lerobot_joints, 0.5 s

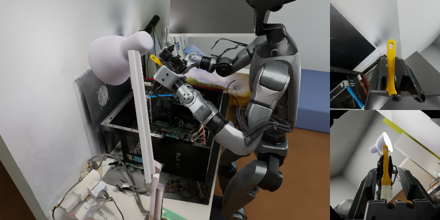R joints -65 -8 -9 36 52 56 65, 339 50 368, 11 90 41, 59 27 -76, 39. L joints -24 37 2 -23 -99 16 0, 344 103 394, 79 -51 35, -56 -35 75, 13. Camera 83 745 679, 29 -77 -57, -94 -35 0
{"right_j1.pos": -64.5, "right_j2.pos": -8.0, "right_j3.pos": -8.5, "right_j4.pos": 35.6, "right_j5.pos": 52.3, "right_j6.pos": 55.5, "right_j7.pos": 64.6, "right_grip.pos": 48, "left_j1.pos": -24.5, "left_j2.pos": 36.6, "left_j3.pos": 2.3, "left_j4.pos": -23.4, "left_j5.pos": -99.0, "left_j6.pos": 15.9, "left_j7.pos": -0.3, "left_grip.pos": 16}

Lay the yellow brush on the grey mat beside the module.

{"right_j1.pos": -61.3, "right_j2.pos": -12.5, "right_j3.pos": -17.2, "right_j4.pos": 21.1, "right_j5.pos": 62.6, "right_j6.pos": 70.7, "right_j7.pos": 53.9, "right_grip.pos": 49, "left_j1.pos": -15.6, "left_j2.pos": 44.8, "left_j3.pos": 14.7, "left_j4.pos": -40.9, "left_j5.pos": -94.3, "left_j6.pos": 15.2, "left_j7.pos": 13.8, "left_grip.pos": 0}
